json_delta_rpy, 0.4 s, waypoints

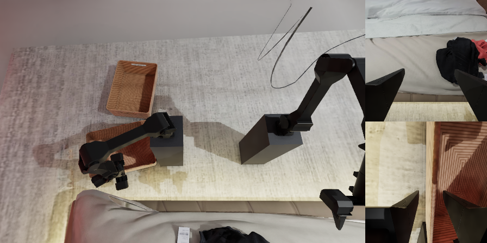R 114 -517 124, -15 -4 -99, -96 -22 16, 39. L 352 241 754, 77 -3 -64, -3 -100 1, 86. Camera 299 -188 1341, -36 1 -93, 2 100 0

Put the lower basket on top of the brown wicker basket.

{"right": {"position": {"x": -13.6, "y": -2.7, "z": 55.2}, "rotation": {"roll": 0.2, "pitch": 0.2, "yaw": -0.3}, "grip": 0.45}}
